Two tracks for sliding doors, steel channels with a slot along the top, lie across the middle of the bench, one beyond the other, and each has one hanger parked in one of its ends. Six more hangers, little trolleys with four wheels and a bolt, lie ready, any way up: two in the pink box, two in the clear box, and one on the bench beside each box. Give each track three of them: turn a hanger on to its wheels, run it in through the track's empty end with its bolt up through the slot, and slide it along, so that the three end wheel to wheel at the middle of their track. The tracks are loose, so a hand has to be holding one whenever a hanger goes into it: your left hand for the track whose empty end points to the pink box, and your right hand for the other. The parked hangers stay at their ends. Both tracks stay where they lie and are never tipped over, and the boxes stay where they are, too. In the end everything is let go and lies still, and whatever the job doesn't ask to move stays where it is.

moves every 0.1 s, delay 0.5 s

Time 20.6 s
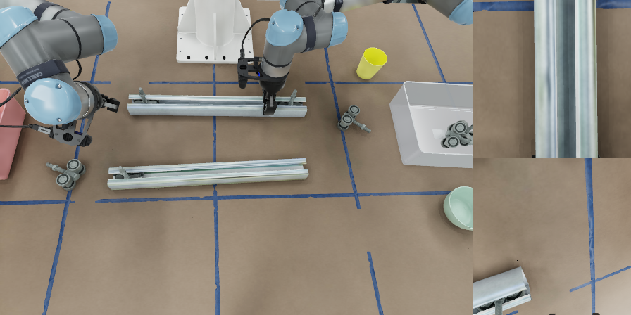C565 R410670369480581556410463522039 L532701387500600500498500600054

R384501461451534533500
R386509462449533531500
R387516462447533528500
R391528463448530525500
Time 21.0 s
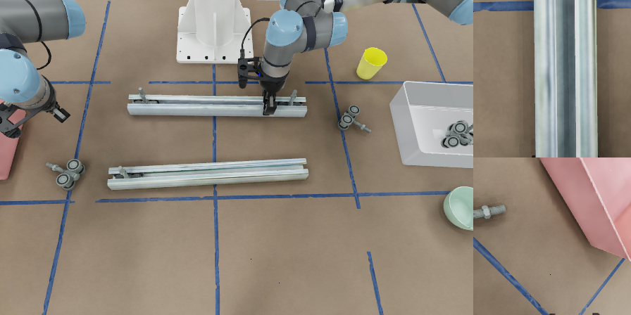C565 R382668360463586536437448558039 L532701387500600500498500600054

R395539465449528521500
R402548469457522517500
R408553472465517512500
R425549479477511508500
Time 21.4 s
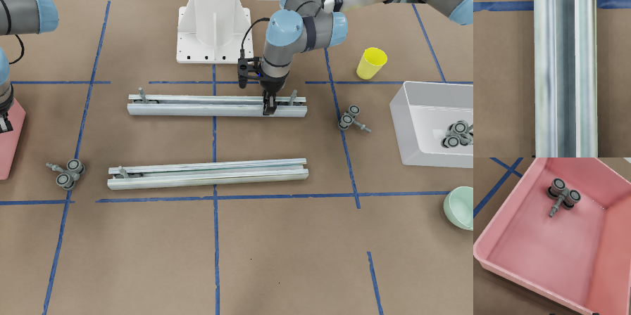C565 R354669350445583514471466589039 L532701387500600500498500600054

R439544485485506505500
R460531491492503502500
R476520495496501501500
R487512498
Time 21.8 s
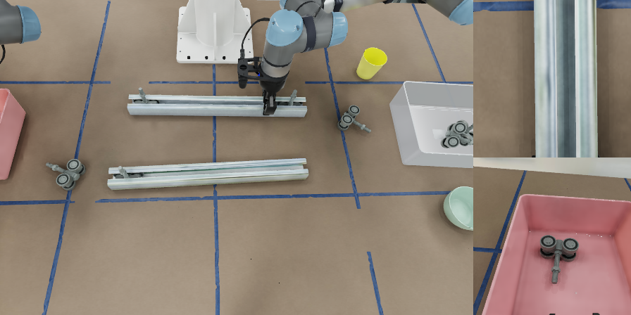C565 R329678342433574496496501600039 L532701387500600500498500600054

R494506500
R497504500
R499502501
hold
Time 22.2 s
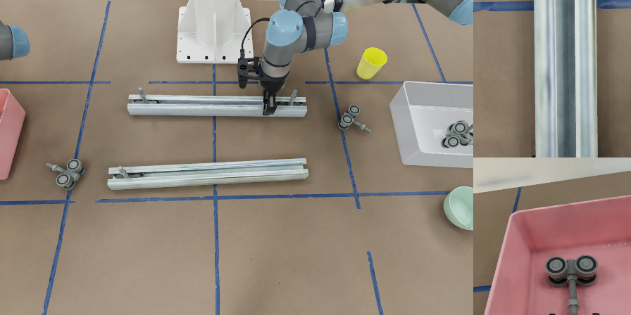C565 R315688338429570491501514599039 L532701387500600500498500600054

hold
hold
hold
hold
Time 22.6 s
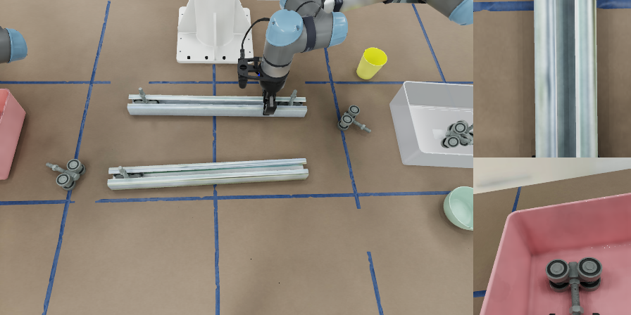C565 R314689338429570490501514599039 L532701387500600500498500600054

hold
R495508501500502500500
R490516502500504500500
R486523503500505500500
R484526503500505500500
R483525502500504500500
R483523501
R484521500
R484519499
